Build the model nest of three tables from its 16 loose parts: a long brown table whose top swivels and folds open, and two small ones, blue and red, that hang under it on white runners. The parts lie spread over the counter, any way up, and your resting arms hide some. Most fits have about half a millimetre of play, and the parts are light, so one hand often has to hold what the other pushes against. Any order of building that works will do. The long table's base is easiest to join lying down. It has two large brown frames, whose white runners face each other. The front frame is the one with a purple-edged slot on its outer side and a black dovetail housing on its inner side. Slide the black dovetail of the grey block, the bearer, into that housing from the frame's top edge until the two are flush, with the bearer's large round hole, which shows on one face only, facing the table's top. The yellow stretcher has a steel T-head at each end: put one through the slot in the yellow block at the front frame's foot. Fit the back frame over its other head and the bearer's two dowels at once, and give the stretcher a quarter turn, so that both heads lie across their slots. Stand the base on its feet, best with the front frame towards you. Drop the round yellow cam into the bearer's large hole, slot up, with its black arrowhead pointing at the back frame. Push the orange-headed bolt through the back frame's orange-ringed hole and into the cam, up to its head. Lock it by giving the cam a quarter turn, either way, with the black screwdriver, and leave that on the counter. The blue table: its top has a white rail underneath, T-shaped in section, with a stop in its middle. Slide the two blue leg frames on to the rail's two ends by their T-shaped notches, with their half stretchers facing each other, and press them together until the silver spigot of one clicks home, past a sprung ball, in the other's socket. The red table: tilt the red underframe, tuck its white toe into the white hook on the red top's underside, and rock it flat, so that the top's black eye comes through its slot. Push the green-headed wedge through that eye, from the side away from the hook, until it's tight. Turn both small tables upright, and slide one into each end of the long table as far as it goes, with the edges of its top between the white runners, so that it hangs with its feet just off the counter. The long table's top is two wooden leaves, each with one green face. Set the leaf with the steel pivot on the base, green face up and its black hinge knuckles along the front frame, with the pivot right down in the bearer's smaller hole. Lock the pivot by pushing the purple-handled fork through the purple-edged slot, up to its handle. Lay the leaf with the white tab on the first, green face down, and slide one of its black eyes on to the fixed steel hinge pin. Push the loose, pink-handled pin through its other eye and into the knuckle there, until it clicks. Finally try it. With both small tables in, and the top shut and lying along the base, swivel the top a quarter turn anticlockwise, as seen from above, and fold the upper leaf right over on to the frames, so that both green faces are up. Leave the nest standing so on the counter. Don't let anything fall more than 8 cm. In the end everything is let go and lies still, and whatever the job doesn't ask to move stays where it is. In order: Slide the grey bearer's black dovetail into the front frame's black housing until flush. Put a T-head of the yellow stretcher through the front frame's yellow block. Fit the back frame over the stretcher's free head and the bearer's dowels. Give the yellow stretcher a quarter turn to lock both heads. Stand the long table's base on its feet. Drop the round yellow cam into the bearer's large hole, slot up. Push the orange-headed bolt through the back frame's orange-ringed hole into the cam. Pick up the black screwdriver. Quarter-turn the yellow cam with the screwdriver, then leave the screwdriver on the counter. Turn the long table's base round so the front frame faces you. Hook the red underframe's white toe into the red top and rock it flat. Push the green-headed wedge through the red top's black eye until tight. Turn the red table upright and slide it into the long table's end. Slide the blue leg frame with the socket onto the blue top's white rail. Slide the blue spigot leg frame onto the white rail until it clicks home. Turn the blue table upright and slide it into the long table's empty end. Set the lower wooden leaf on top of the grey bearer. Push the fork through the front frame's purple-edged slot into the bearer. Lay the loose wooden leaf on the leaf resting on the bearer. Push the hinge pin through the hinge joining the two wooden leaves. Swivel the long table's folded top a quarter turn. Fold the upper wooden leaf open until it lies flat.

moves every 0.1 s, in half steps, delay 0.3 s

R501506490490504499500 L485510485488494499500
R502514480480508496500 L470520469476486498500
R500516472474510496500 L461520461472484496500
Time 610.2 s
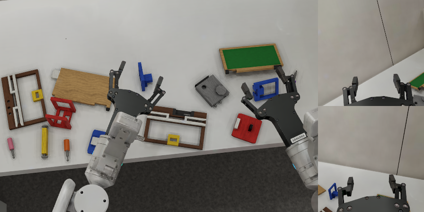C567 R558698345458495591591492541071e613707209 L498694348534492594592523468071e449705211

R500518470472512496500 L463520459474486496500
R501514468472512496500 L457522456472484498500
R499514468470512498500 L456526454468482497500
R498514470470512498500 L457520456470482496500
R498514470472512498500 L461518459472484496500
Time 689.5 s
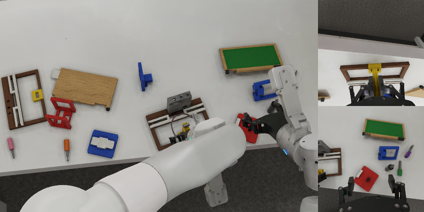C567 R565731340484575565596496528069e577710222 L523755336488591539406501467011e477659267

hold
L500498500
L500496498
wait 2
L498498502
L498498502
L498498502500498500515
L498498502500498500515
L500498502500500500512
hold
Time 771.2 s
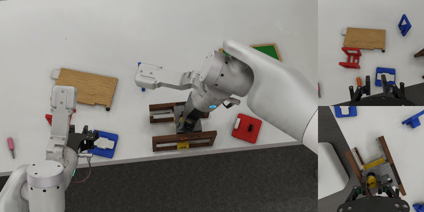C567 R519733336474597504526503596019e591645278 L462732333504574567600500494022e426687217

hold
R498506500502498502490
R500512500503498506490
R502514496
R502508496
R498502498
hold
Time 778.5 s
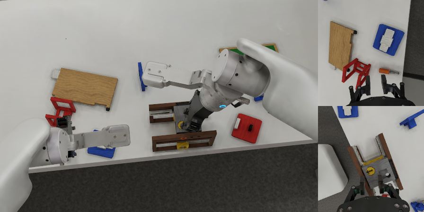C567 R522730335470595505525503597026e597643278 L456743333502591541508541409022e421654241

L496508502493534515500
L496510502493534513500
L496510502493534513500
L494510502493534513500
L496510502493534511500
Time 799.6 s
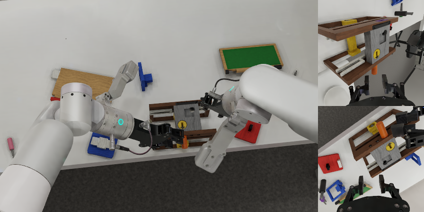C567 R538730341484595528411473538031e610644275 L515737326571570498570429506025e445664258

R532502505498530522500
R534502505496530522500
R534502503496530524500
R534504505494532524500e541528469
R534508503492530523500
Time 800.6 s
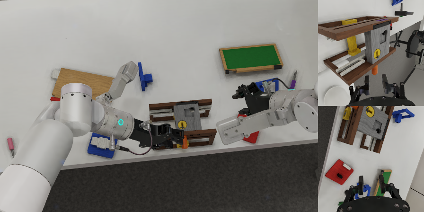C567 R553729345463585538462449577031e631653262 L515737326571570498570429506025e445663258

R536512503488526525500
R538514505488526525500
R536514507488526525500
R536516505488526525500
R536516505486524525500
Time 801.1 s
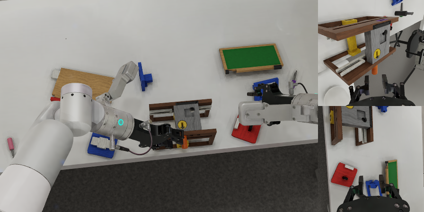C567 R560731346453578541494451587031e637657255 L515737326571570498570429506025e445663258

R536518503486522527500 Le502490504
R536520505486522527500 Le502490504
R538524505484522527500
R538526507482522527500
R538530505482522527500
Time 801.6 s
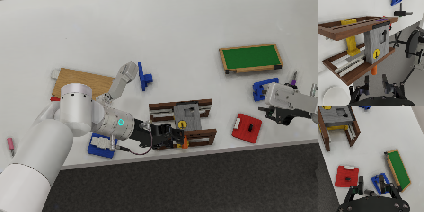C567 R568733347443570543524464590031e640661250 L515737326571570498570429507025e445663258

R536536505482520527500
R536542503482518525500
R522530502489510515500
R514528501493506507500
R510528503495504508500
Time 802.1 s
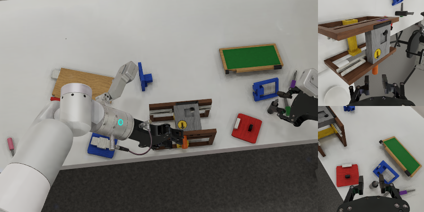C567 R577739349435562545547486587031e640666248 L515737326571571498571429506025e445662258

R510530501495504508500
R508526501496504506500
R506520500496502504500
R504516500498502504500
R504514502498502504500
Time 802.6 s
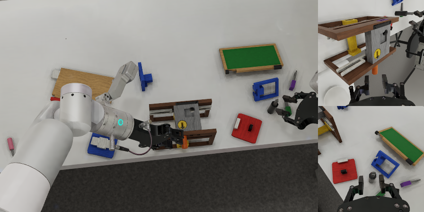C567 R581746350433559545552495585031e637670249 L515737326571570498570429506025e445662258

R504514500496502504500
R504514500
R502510500500502504500
R500506500
hold
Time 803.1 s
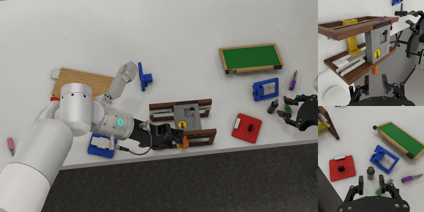C567 R583750350432558545554499584031e635672250 L515737326571570498570429506025e445662258

hold
hold
R490508505
R481514510
R479514510
R483512509498498500500
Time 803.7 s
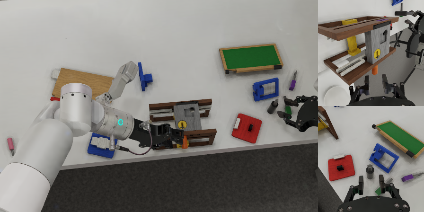C567 R583752351432557545555499584031e634673250 L515737326571570498570429506025e445662258

R487510507
R487508509
R487510507
R490510505
R490508503
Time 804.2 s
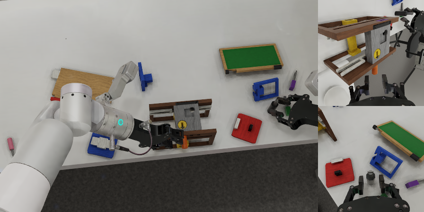C567 R579754353431557545555501584031e629676253 L515737326571570498570429506025e445662258

R492506503
R496502504500500498469
R498500502500500498469
R500500500500500498482
R502502500500500498485
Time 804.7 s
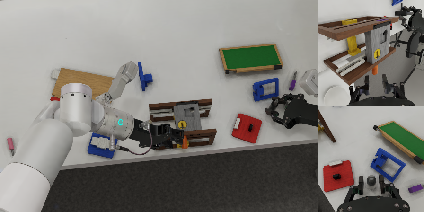C567 R577756354431557545555500584025e626677255 L515737326571570498570429506025e445662258

R502502500500500500485
R502502500500500500485
hold
hold
hold
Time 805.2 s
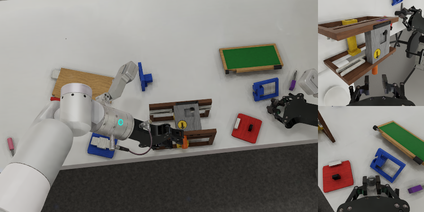C567 R577756354432557545555500584016e627677254 L515737326571570498570429506025e445661258

hold
R495482494510492497490 L494466505508504505508
R489462489521486494490 L485434509515506509508
R487466487527482492490 L501428516523506514505
R485482487531482490490 L521442516527508516500
R483492487531482490490 L541452509525512518500
R483492485531480490490 L541462511524512520500
R483492487531482490490 L551468512522514520500
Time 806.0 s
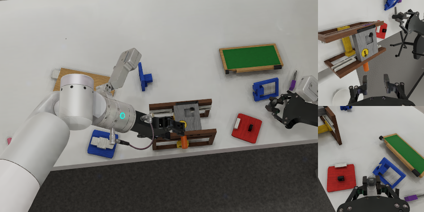C567 R574751353430554547545484588016e631675252 L516726328565576504576435495033e440655258

R483492487531484490490 L555476513522514520500e533494519
R483492487533482491490 L561498513520512520500e544508522
R483490487533482491490 L567516512517512517500
R483492489533484491490 L540518503507508511500
R481490486533486491490 L512508501
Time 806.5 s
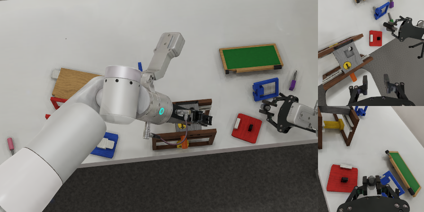C567 R569748350426546549528454584016e632675251 L528718332551584515585453474033e445649261

R481492486533486491490 L494504503
R481490484533486491490 L496504500
R481492486533486489490 L496504500e496514496
R479490486533486489490 L496504500e496514496
R481490486533488491490
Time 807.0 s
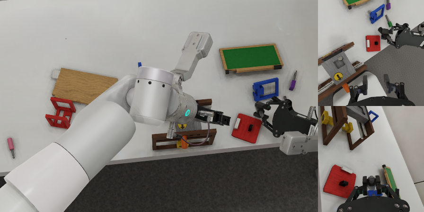C567 R565745347423537552511427568016e633675250 L535720333547586517586459468033e451650264

R481490486533488491490
R483494487533490489490
R481492488535490489490
R479492486535490491490
R479490488533490491490
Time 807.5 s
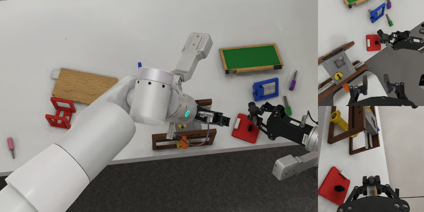C567 R560743344420529553495409542016e633676249 L535721333547587517586460468033e451652264

R479490486533492489490
R479490488535492489490
R481490486535492491490
R481492488535494491490
R481492488535494489490
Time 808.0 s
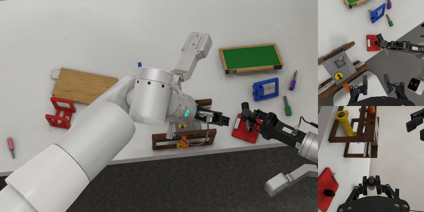C567 R555740342418519554483402509016e633676249 L534721333547587517586460468033e451652264

R477492486535494489490
R479490486537494489490
R479490484535494489490
R479492486535496491490 Le498510498
R479490488537496491490e490516495 Le498510498
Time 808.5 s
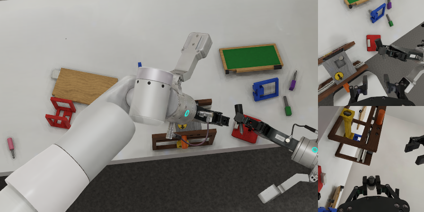C567 R551737339417510555473407475016e631678249 L534721333547587517586460468033e451652264

R479494486535498489490
R483490491535500491490
R479490488537498491490
R479492486537498491490
R481492486535500491490
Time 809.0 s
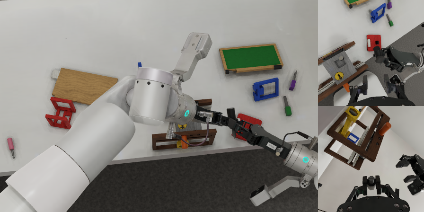C567 R546735336416500554465424445016e629680249 L534721333547587517586460468033e451653263

R481492486535500491490
R489496493521500494490
R490498495516502495490
R490494495523502494490
R487496491523502494490
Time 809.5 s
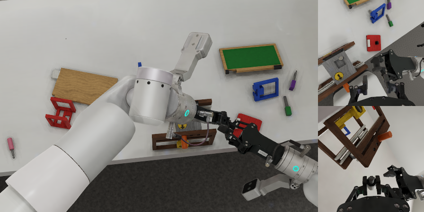C567 R541732333415490551460448424016e626683249 L534721333547587517586460468033e451653263

R489496493523502494490
R489496491523502494490
R489496493523502494490
R492498495514502497490
hold
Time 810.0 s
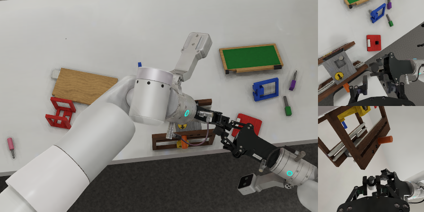C567 R538730331415485550457467416016e624684250 L534721333547587517586460468033e451653263

hold
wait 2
L508512503
L512522503
L516522501
L512520501
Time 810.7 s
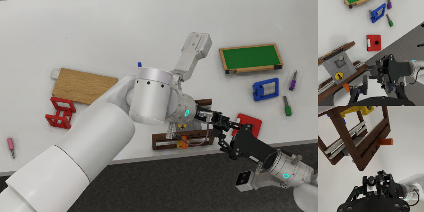C567 R537730331415482550455475414017e622685250 L534721333547587517586460468033e451653264

L510516501
L510516499
L510516501
L510514501
L508512499
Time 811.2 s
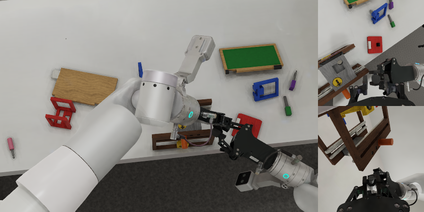C567 R537730331415482550455475414017e622685250 L537725334547587517586460468033e454656264

L508510499
L506508498500500500468
L504504498500500500468
L502502498500500500480
L502502498500500500485
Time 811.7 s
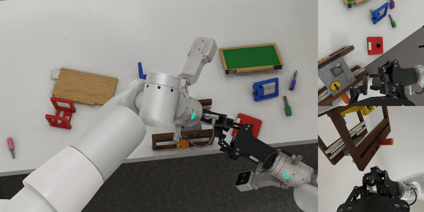C567 R537730331415482550455475414017e622685250 L538728334547587517586460469027e456657264

L502502498500500500485
L502502498500500500485
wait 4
R498500500500500500514
R498500500500500500512
R498500500500498500510
L500496502
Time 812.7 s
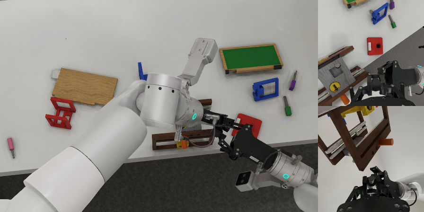C567 R537730331415482550455475414017e622685250 L538728334547587518586460469017e456657264

L500496502
L500498502
L500498502
R508502497
R515502491
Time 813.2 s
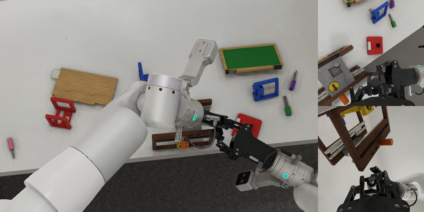C567 R537730331415482549455475414027e623685250 L538729334547587517586460469017e456657264

R536508481
R551512470
R538512481486498501500 L486472505507492507490
R514506495472496504500 L471446510513484515490
R502498500480496504500 L477454508509488509490
R502498502478496504500 L477474506513484511490
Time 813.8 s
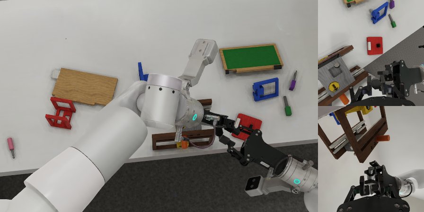C567 R544732327415483549456473414027e626684248 L538728334545587519587461469017e456657264

R500500502467494505500 L467484507517476517490
R502496504465494505500 L468488503518476520490e487524489
R504498504463494505500 L465496505518476520490e497532492
R502498502463494505500 L472506500517474517490
R502498504465496505500 L468508503516474519490
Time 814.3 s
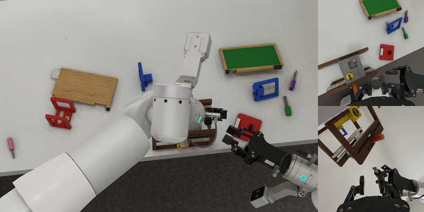C567 R544732327413492549461449423027e631681247 L531719337528588537596478481017e451654263

R502498504467498505500 L472524500515478517490
R502498502474498504500 L474532500511482515490
R502498500480498502500 L478534496507486513490
R502498502488498501500 L488520497505492508490
R502500502480498502500 L494512496e502484506
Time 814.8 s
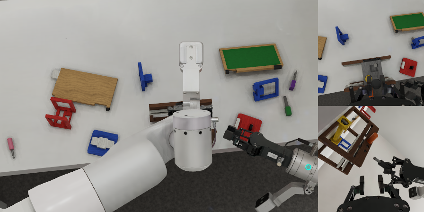C567 R544732329411503546467425442027e634676248 L522720339503583555600495502017e452658263

R502502504467500505500 L498506498e500476506
R502498504463500505500
R500496504463500505500
R502494506465500505500 L498504498
R502496504463500505500
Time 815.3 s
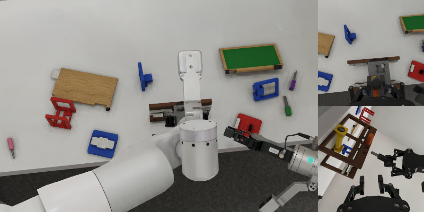C567 R544733329411511544470413461027e635674248 L520723339496582558600500507017e453657263

R502496506464502503500 Le500484504
R502496506466502503500 Le500480504
R502496504466502503500 L498496502
R502498506464502503500
R502496506464504503500
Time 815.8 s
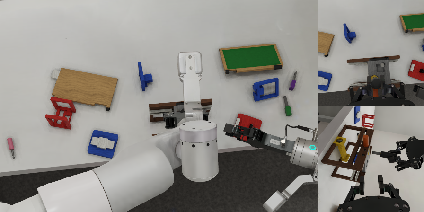C567 R544733330410522539474404494027e636671249 L520724339496582557600500507017e453656264

R501496508466504503500
R500496504466504503500
R501498508464506501500
R500498506464506501500
R500498506466506501500
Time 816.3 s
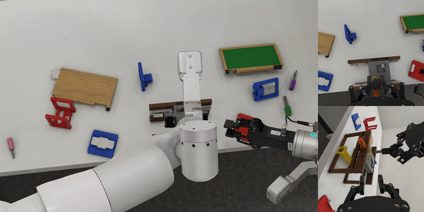C567 R545733331411531533478407528027e636669251 L519724339496582558600500507017e453655264

R500502504464506499500 Le502488502
R500500504464506499500 Le502488504
R502500506466508499500
R502502506466508499500
R502502504464508497500
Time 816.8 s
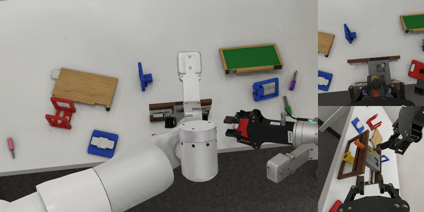C567 R545732332412540526481422560027e635667254 L519724339496582557600500507017e453654264

R502502506464508497500
R502500506466510497500
R500502506464510497500
R500500504480506498500
R500498506
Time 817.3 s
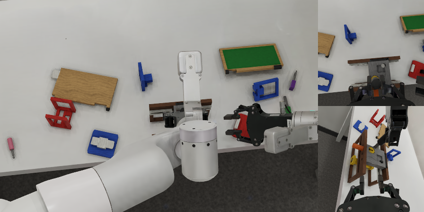C567 R545732333414548517487446583027e633665257 L519724339496582558600500507017e454654264

hold
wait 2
L502504500
L502508500
L500512500502500502490
L498514500
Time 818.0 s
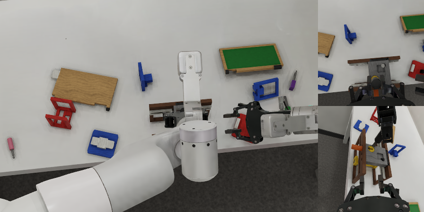C567 R545733334415551514489457590027e631664258 L520724339496582558600500507017e454653264

L498512498
L498508500
L498506500
L498506500
L498506500
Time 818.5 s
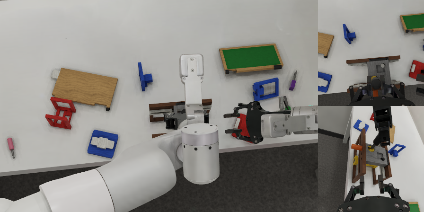C567 R545733334415551515489457590027e631664258 L520725339496581558600501507017e454654264

L498506500
L498504500
L498504500
L498504500
L498504500
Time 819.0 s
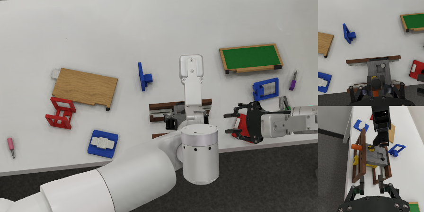C567 R545733334415551515489457590027e631664258 L520726339496581558600501507017e454655264

hold
L500502502e500490502
L500504502e502490502
hold
hold
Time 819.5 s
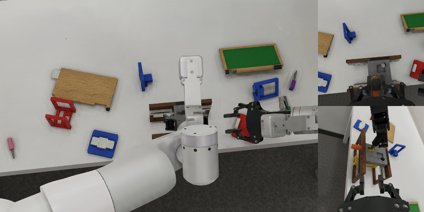C567 R545733334415551515489457590027e631664258 L520727339495581558600501507017e454655264

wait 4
L500504500
L500506500
L500508500500516500490
L502510498500532500490
L496508496498536502490
L497508494498536502490
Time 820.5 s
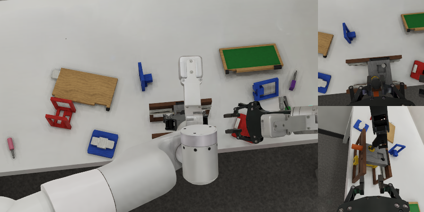C567 R545733334415551515489457590027e631664258 L520728339497581559600501504017e454653264

L497508494498538502490
L495508494498538502490
L495508494498536502490
L495508494498534502490
L495508494498536502490e483496491
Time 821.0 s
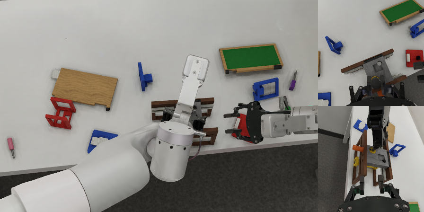C567 R545733334415551515489457590027e631664258 L521728340517580557596501471017e447650262

L495508494498536502490e485496493
L494508496496534502490
L492508495498534502490
L492508495498536502490
L492508495498536502490
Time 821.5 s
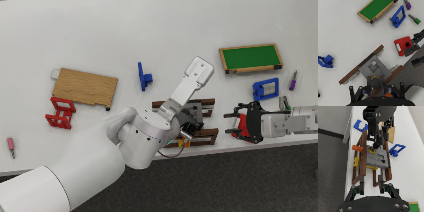C567 R545733334415551515489457590027e631664258 L522728339535581548580501440017e442646260

L494508498500534504490
L494508498500534504490
L492508497498536502490
L492508497498536502490
L494508500500534504490
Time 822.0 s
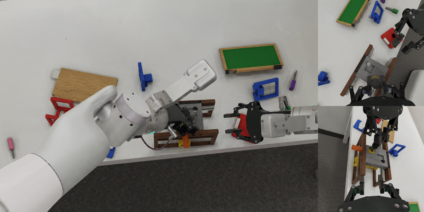C567 R545733334415551515489457590027e631664258 L522728338548581534556501417017e444642262

L494508500500534504490
L494508500500536502490e533518513
L494508500500536502490e539526513
L496508500500534502490
L498508500500534502490
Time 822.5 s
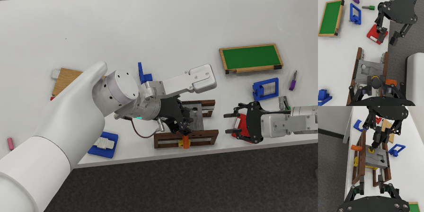C567 R545733334415551515489457590027e631664258 L522728338556581515524501403017e452642265

L498508500500518500490
L498508502
L496500498
L496492498
L496482498
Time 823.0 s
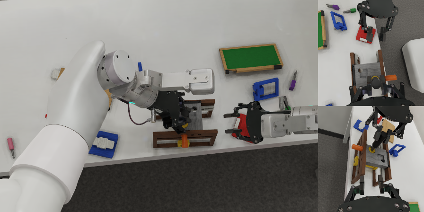C567 R545733334415551515489457590027e631664258 L522728338558581501499502400017e461646268

L498476500
L499462490
L502450478
L499462486
L500484496
